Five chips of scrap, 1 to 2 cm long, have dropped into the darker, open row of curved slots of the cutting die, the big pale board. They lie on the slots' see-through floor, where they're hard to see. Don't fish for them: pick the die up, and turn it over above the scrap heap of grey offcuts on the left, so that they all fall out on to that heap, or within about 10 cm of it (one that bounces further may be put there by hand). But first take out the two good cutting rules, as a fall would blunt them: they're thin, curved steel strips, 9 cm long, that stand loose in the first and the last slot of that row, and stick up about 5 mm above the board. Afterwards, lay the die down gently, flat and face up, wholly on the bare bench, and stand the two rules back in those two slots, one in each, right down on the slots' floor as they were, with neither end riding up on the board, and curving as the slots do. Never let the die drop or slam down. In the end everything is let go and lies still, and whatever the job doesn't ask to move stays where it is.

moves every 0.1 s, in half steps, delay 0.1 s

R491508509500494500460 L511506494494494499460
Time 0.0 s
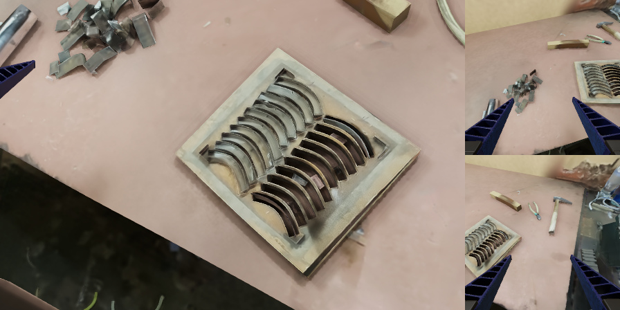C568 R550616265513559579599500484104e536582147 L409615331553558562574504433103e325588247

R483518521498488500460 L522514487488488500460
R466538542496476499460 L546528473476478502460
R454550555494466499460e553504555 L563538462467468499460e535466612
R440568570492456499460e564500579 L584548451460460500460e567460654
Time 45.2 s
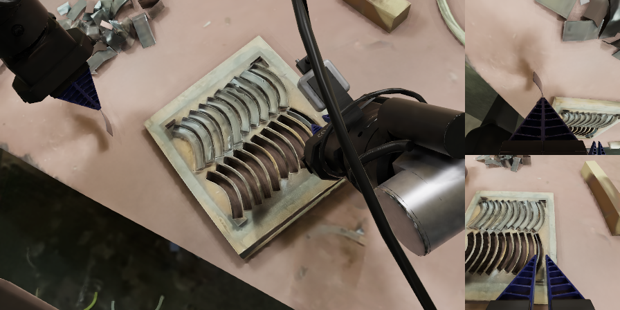C568 R499661315457571555579499562017e554585221 L416662328517597482571501570001e360577297

R572454483500490502500 L581486445502510498500
R582456482500492502500 L592496436500510500500
R582456482500492500500 L597500433500508500500
R570462483502492500500 L599502431500510500500
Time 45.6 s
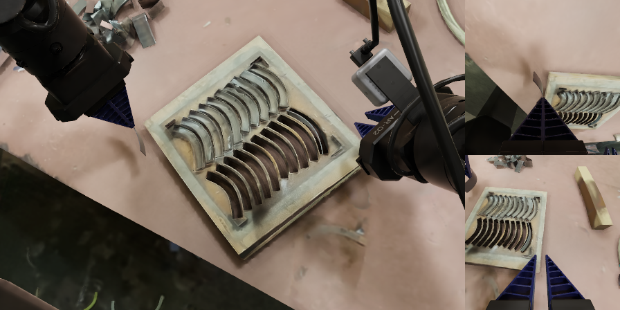C568 R513652311452571551573500568017e557587213 L433659317516597482574500567001e367574299

R563466487502492502500 L597502431500510500500
R545478489 L595502433500510500500
R532484495500498500500 L595504435502510500500
R514492496 L579504446502508500500
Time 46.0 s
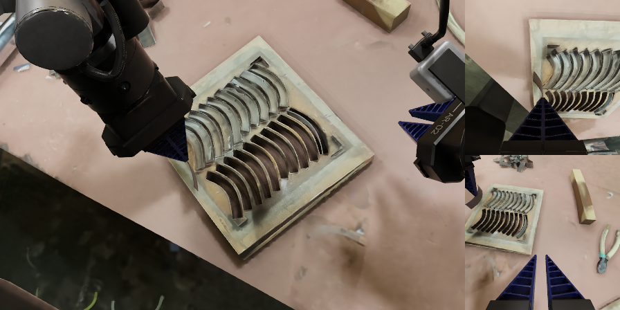C568 R523647308449571549569499572017e558587209 L453660304515597481578500563001e382571301

R506496501 L564504454500506500500e555504506
L541504474e533508505
L524506484
L510504497
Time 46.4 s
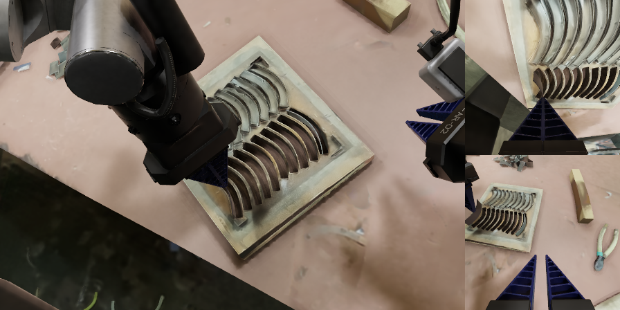C568 R525646308449571549569499572017e558587209 L465662296514597480580500560001e392571302

hold
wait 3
L500502502
L498506502
L498514502
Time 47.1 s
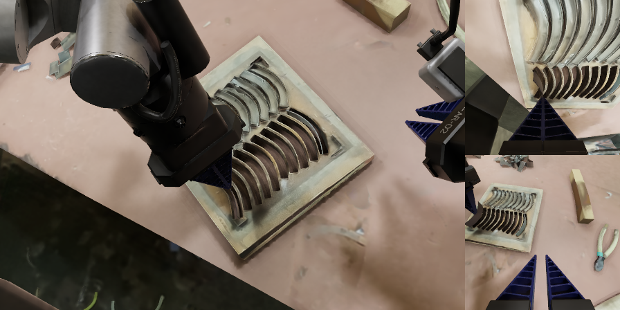C568 R525646308449571549569499572017e558587209 L465662295515597481580500560001e393571303

L498520500
L496524499
L496524501
L496522499
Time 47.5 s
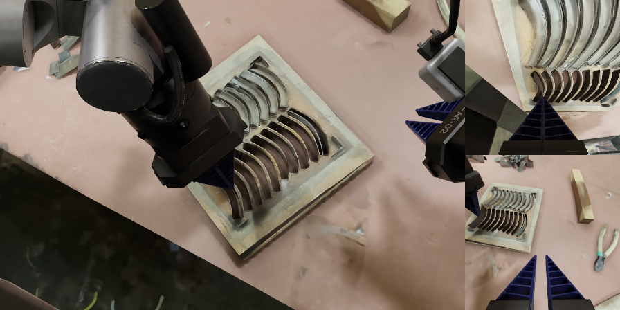C568 R525646308449571549569499572017e558587209 L466665296515597481580500561002e394573303

L496518499
L498510498
L496508499
L498504498
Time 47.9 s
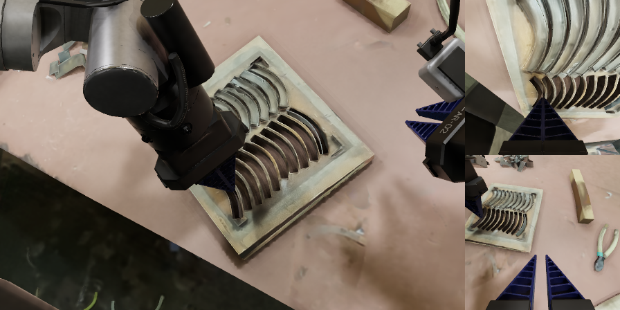C568 R525646308449571549569499572017e558587209 L466668296515597481580500560002e395574304

hold
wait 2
L498502500500500500519
L498500500500500500519
L498500500500500500514
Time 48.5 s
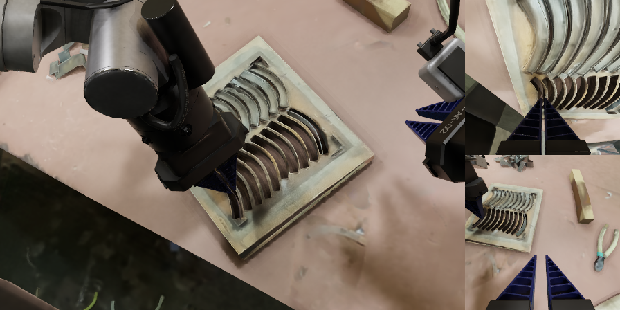C568 R525646308449571549569499572017e558587209 L465668296515597481580500560011e395574304

hold
hold
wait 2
L500494500
L500488500
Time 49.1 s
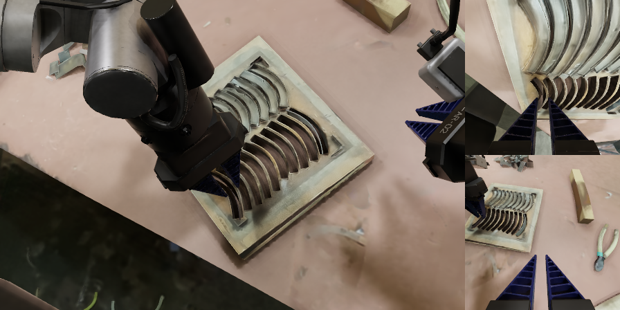C568 R525646308449571549569499572017e558587209 L465668296515597481580500560019e394574304

L500474500
L500462502
L495446507
L487436510
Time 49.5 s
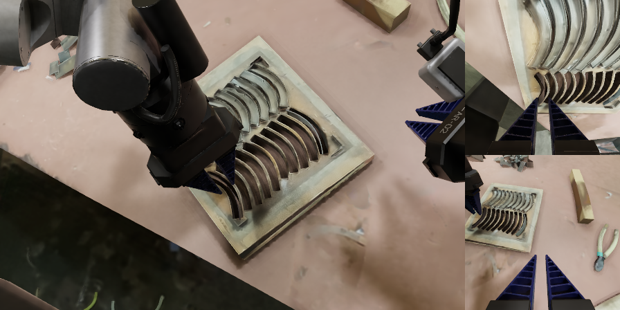C568 R525646308449571549569499572017e558587209 L464663296514597480580501560019e392572303

L486436512
L486442512
L489458510
L493470507
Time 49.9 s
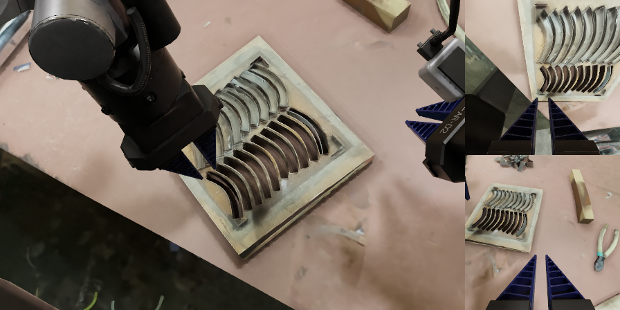C568 R525646308449571549569499572017e558587209 L460652298514597480580501560019e388568301

L499484504
L502492502
L504496499
L502496500
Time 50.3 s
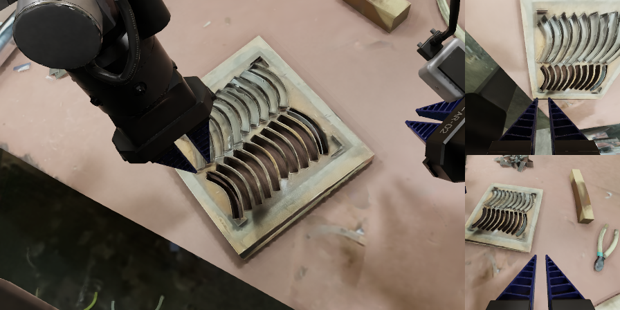C568 R525646308449571549569499572017e558587209 L459649299514597481580500560019e386568300

L502496500
L504496499
L502498500
hold
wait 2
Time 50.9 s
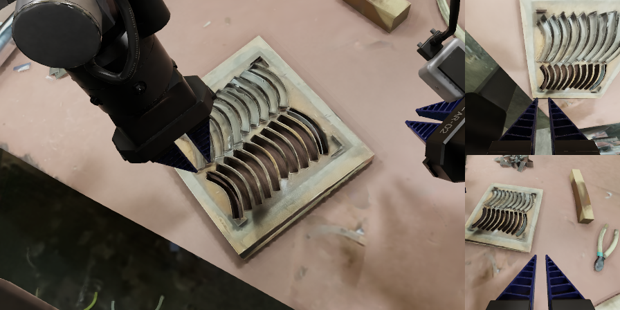C568 R525646308449571549569499572017e558587209 L460649299515597481580500560019e386568300

hold
hold
hold
hold
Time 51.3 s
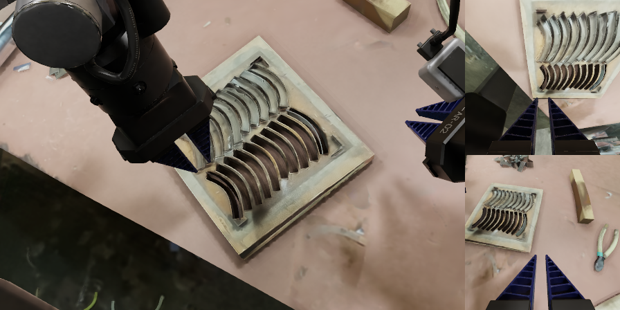C568 R525646308449571549569499572017e558587209 L460649299515597481580500560019e386568300

hold
hold
hold
hold
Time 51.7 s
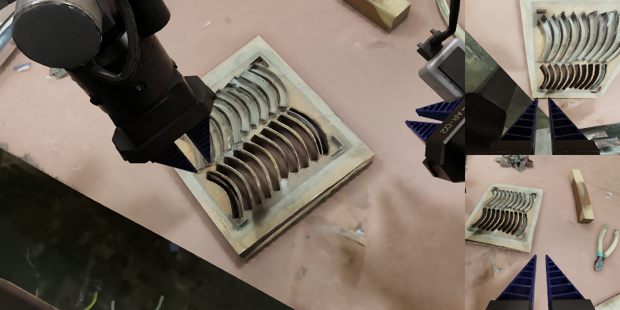C568 R525646308449571549569499572017e558587209 L460649299515597481580500560019e386568300

hold
hold
hold
hold
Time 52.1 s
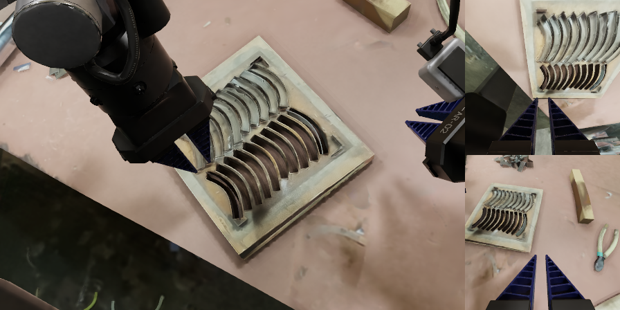C568 R525646308449571549569499572017e558587209 L460649299515597481580500560019e386568300

done
